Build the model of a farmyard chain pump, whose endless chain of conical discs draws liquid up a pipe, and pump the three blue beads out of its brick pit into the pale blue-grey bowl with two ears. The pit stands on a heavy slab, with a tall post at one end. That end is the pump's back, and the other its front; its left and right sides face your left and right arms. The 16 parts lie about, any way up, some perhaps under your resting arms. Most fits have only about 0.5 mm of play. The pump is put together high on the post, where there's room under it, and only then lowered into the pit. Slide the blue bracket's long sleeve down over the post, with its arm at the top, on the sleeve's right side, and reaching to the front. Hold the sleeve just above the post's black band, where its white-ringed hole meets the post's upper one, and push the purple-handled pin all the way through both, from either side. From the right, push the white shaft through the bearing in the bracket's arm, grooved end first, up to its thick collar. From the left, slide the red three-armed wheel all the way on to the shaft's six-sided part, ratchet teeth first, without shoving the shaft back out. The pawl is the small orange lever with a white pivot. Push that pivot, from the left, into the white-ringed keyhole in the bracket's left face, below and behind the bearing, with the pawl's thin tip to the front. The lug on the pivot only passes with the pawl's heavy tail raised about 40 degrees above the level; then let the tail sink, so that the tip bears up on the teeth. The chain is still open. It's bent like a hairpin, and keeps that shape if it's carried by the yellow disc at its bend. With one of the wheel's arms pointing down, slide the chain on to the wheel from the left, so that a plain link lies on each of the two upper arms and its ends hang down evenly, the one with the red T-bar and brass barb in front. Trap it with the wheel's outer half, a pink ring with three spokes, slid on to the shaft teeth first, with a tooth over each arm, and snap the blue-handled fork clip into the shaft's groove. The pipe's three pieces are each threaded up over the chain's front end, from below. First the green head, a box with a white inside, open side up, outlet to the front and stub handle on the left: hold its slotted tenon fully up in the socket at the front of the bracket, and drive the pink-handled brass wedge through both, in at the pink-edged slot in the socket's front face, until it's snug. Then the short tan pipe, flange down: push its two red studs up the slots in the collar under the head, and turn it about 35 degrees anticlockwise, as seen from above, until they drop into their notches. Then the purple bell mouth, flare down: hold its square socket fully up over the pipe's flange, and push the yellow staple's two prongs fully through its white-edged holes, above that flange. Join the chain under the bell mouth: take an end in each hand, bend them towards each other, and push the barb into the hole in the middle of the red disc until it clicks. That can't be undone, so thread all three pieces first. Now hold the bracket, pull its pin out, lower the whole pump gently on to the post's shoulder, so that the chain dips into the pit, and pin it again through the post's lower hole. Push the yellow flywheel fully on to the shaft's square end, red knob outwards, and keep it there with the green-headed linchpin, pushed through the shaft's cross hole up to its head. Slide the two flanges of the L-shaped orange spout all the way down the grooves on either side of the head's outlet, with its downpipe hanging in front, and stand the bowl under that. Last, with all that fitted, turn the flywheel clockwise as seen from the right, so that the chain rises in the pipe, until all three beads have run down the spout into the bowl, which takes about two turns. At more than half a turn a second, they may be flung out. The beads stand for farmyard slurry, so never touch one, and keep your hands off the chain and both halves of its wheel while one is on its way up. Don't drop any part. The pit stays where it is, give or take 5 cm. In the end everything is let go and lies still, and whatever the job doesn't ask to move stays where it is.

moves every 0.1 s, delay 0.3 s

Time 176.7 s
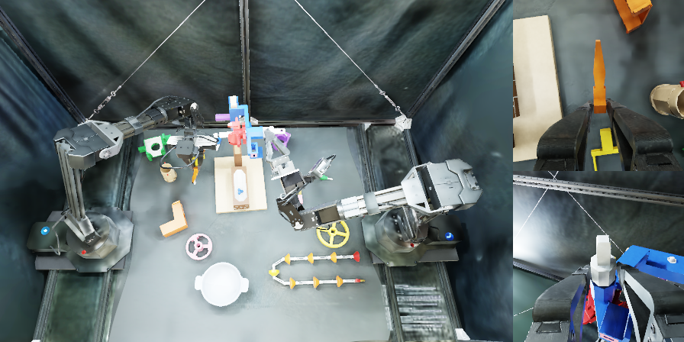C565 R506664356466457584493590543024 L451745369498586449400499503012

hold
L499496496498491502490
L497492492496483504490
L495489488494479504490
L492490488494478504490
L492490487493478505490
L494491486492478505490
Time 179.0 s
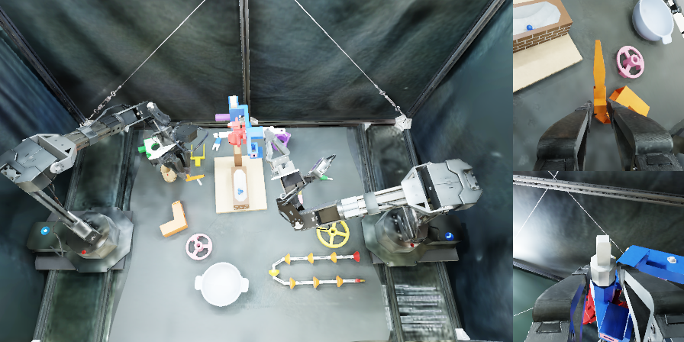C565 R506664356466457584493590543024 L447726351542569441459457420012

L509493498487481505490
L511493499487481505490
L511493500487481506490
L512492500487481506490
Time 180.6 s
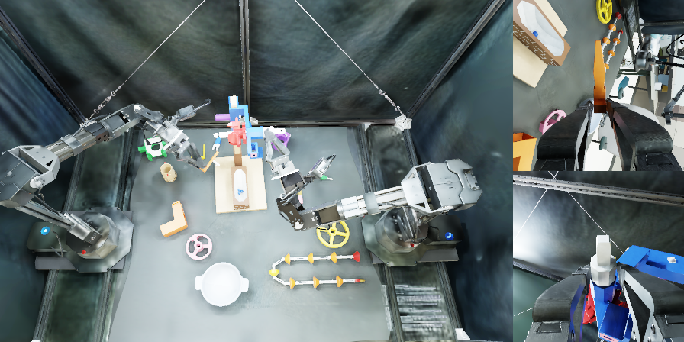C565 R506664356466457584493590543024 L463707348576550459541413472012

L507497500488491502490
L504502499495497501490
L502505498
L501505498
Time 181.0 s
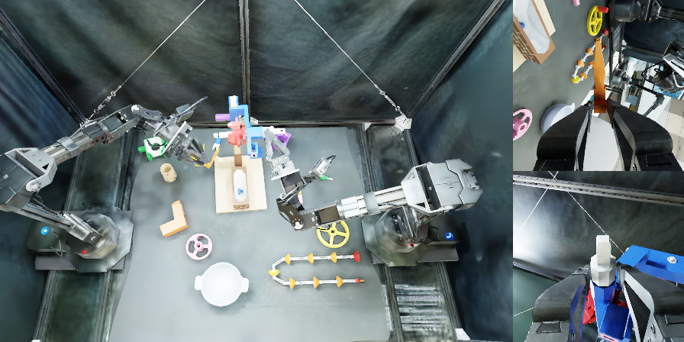C565 R506664356466457584493590543024 L467701349582545464547412498012

L501505498
L502506498
L502505500
L501505500
L501504500
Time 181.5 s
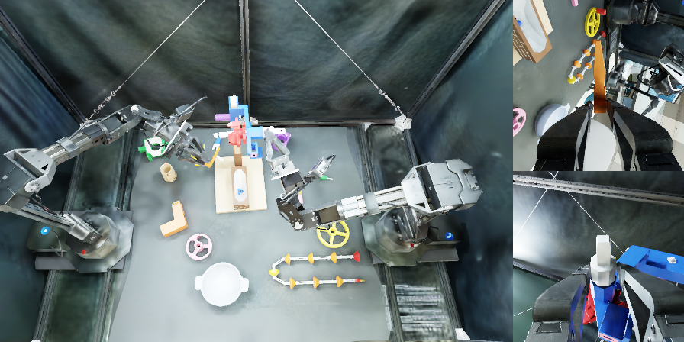C565 R506664356466457584493590543024 L467701349582544464547412500012

L500503500
L500502500
hold
hold
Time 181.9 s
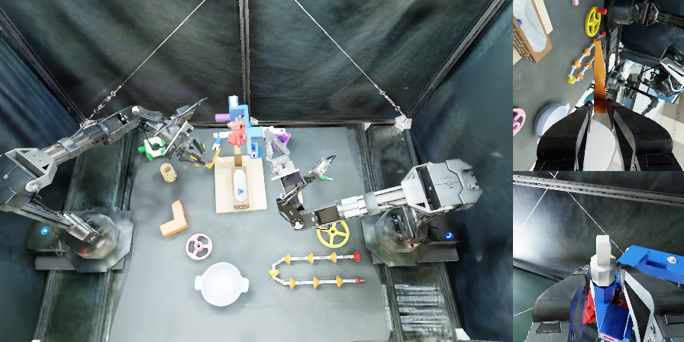C565 R506664356466457584493590543024 L468701349582544464547412501012

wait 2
L503495501493495501490
L506490502487489502490
L507486503483486502490
L508484502483486502490
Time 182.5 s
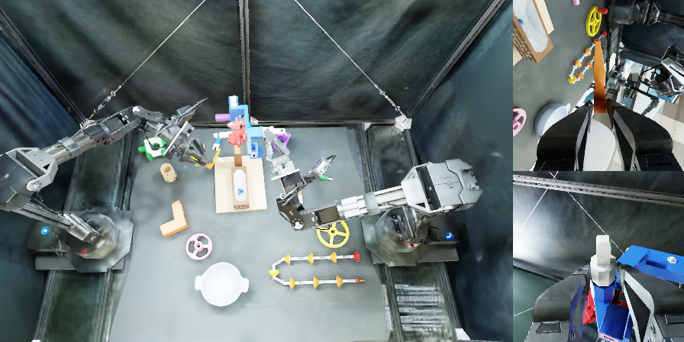C565 R506664356466457584493590543024 L468702349582544464548412502012

L507481501483487501490
L506482501483487501490
L506480501482487500490
L506481501481487500490
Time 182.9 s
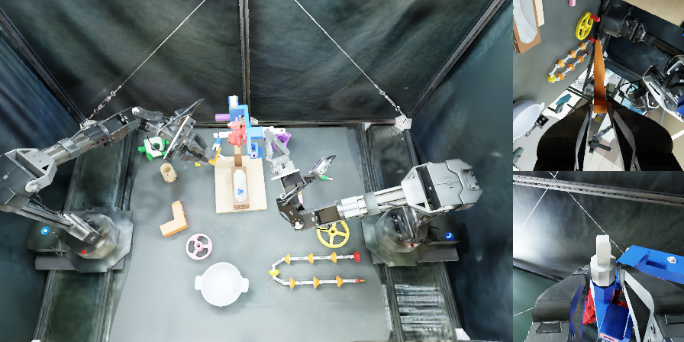C565 R506664356466457584493590543024 L471698351587539468548417529012

L506482502481488500490
L505481502481488500490
L504481502481489500490
L504481502481489500490
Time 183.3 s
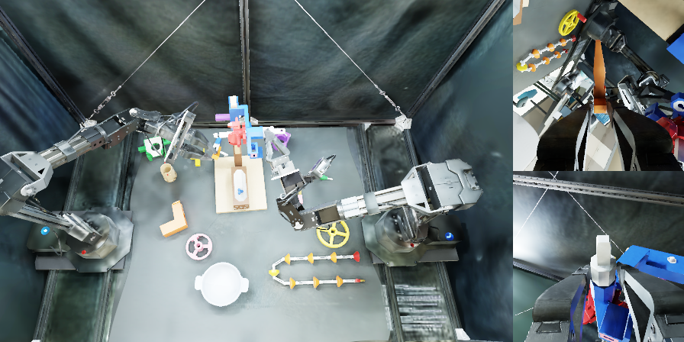C565 R506664356466457584493590543024 L473693353591533474542428555012

L504481502481489499490
L503482502480490499490
L502481502480490499490
L502483503479490499490
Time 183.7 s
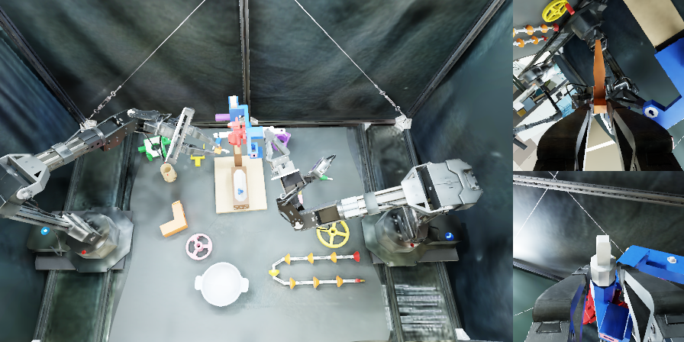C565 R506664356466457584493590543024 L475687355594528480533444576012

L502482503479490498490
L502482502479491498490
L501482502479492498490
L501482502479492498490
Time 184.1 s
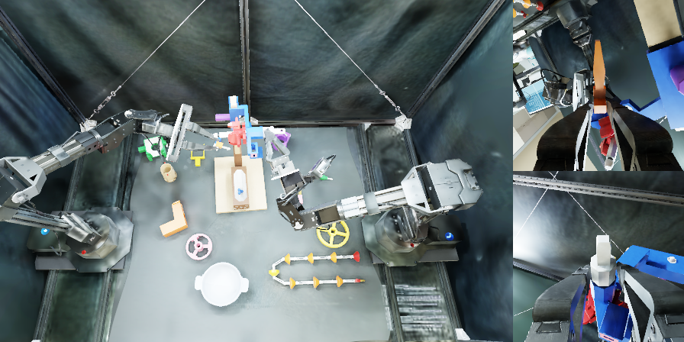C565 R506664356466457584493590543024 L476683357597522486521466592012

L500483503479492498490
L501484502479492497490
L500484503478492497490
L499483502478493497490
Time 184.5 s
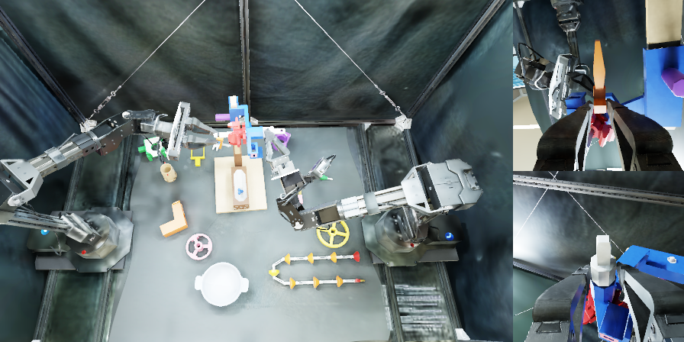C565 R506664356466457584493590543024 L477678360598517491510491599012

L499483502478493496490
L499484503478493496490
L498485503478494496490
L498485503477494496490
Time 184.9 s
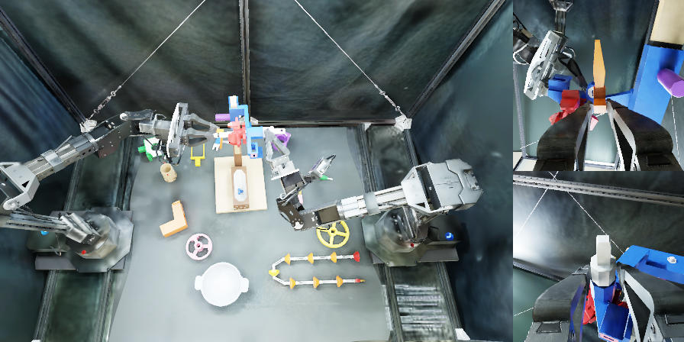C565 R506664356466457584493590543024 L477674362599512497501518598012

L497485503477494496490
L498485502477495495490
L497486502477495495490
L497486503477495495490
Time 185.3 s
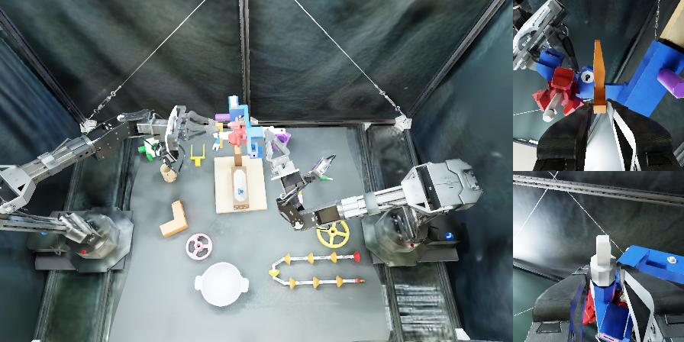C565 R506664356466457584493590543024 L476671364600507503494544590012

L503487503479496495490
L508489502483497496490
L508492500489499497490
L509494501494500498490
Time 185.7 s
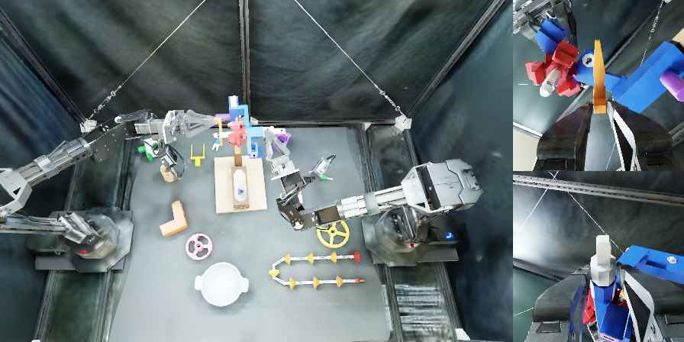C565 R506664356466457584493590543024 L476668366600502508492566574012

L509494501497500498490
L510494502
L510495501
L510495501
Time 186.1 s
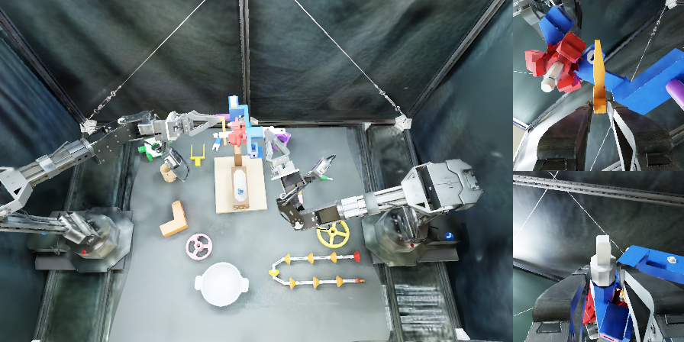C565 R506664356466457584493590543024 L478667367599501510493575566012

L509495501
L507495500
L503494501
L502494501
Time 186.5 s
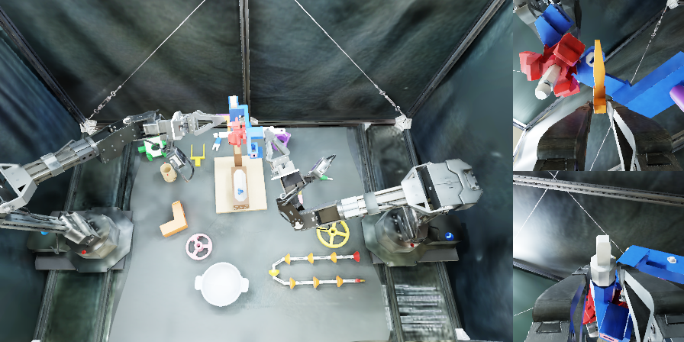C565 R506664356466457584493590543024 L481667367599501510493575566012

L502495500
L501494501
L501494501
L501496500
L501497499
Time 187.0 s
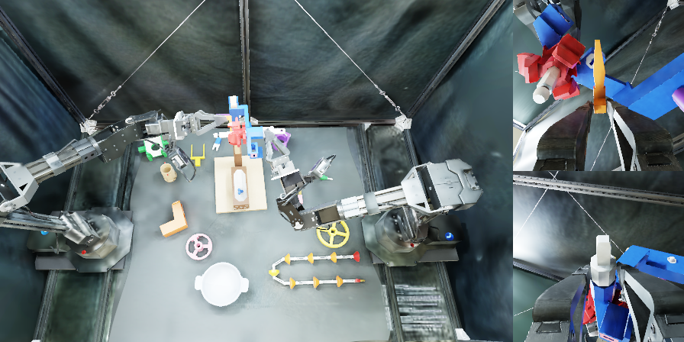C565 R506664356466457584493590543024 L482667367599500510493575566012

hold
hold
hold
hold
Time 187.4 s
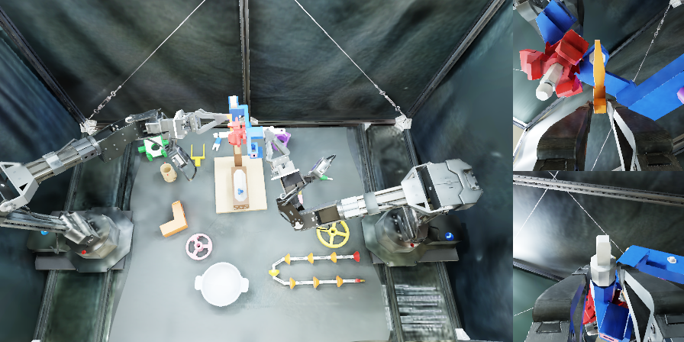C565 R506664356466457584493590543024 L482666367599500510494575565012

hold
L502500500
L504500499
L503499499
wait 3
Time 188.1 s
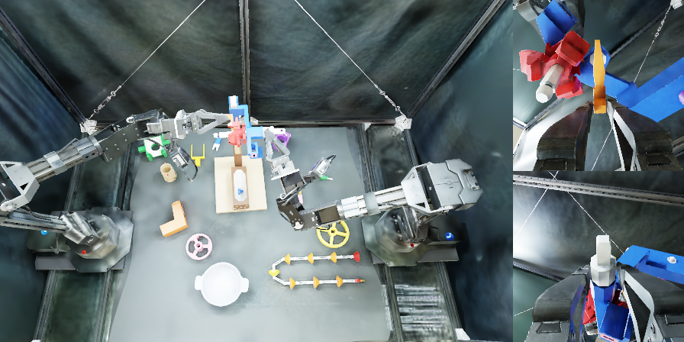C565 R506664356466457584493590543024 L483666367600500510494576565012

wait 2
L501500501
L502500501
L503500500
L504501500500499500490
L504499500
L504500500
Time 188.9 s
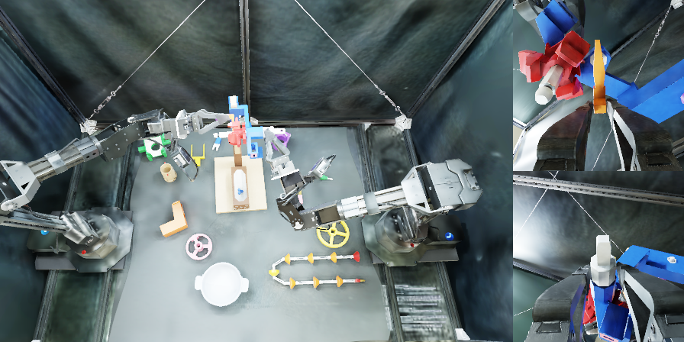C565 R506664356466457584493590543024 L484666367600500510494576565012

L506500501
L507499501
L507499501
L506499501498500499490
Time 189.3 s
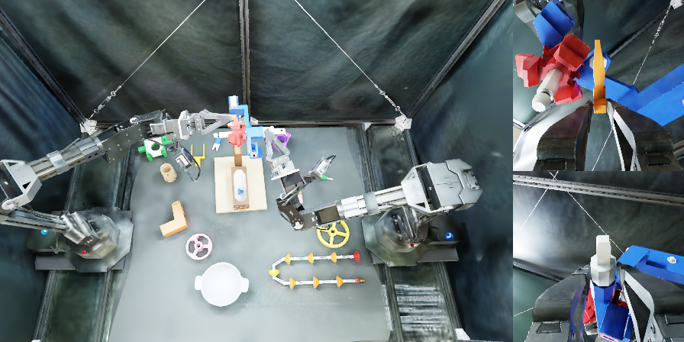C565 R506664356466457584493590543024 L485666367599500511493576565012

L507500502495500499490
L506501503494500499490
L505500502495500499490
L504500502496499500490
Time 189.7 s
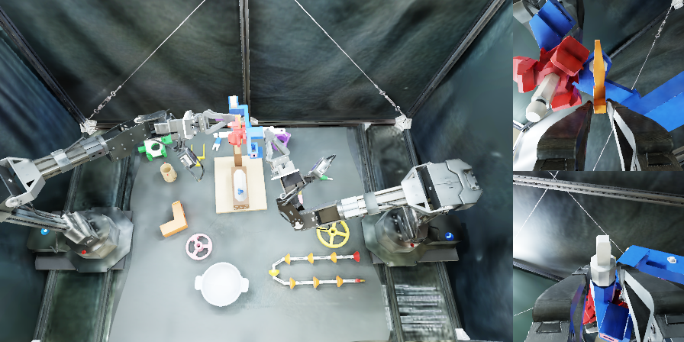C565 R506664356466457584493590543024 L488666367599500511494577564012

L504500501497499500490
L504499502
L502499500
L501499501
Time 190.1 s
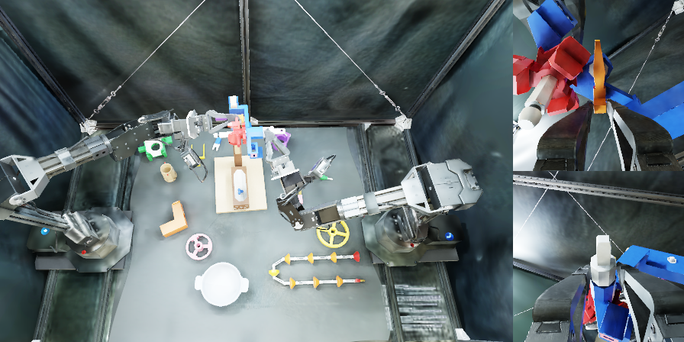C565 R506664356466457584493590543024 L490667368599499511494580560012

L500500500
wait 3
L500501501495500500490
L499502502490500500490
L499503502487500499490
L499503502487500499490
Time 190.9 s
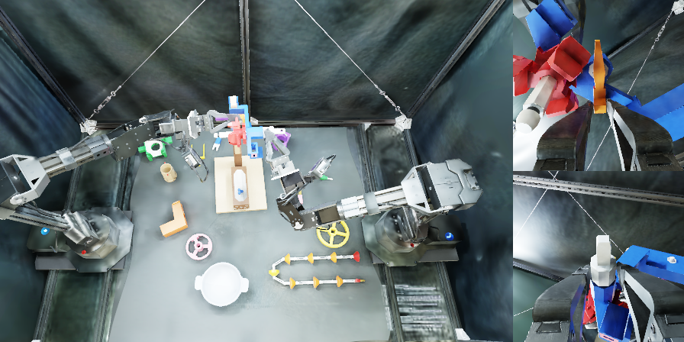C565 R506664356466457584493590543024 L490667368599499511494580559012

L499504502486500499490
L499504502485500499490
L499504502485500499490
L499504502485500499490
